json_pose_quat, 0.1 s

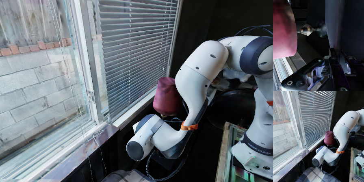R -172 456 166, 82 13 -55, -54 -9 -83, 8. Camera -692 251 781, 71 48 -52, 58 -82 4
{"arm": {"position": [-0.172, 0.456, 0.166], "rotation": [0.358, -0.672, 0.569, -0.309], "gripper": 0.008}}

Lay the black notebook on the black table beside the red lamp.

{"arm": {"position": [-0.176, 0.456, 0.152], "rotation": [0.357, -0.672, 0.571, -0.308], "gripper": 0.000}}
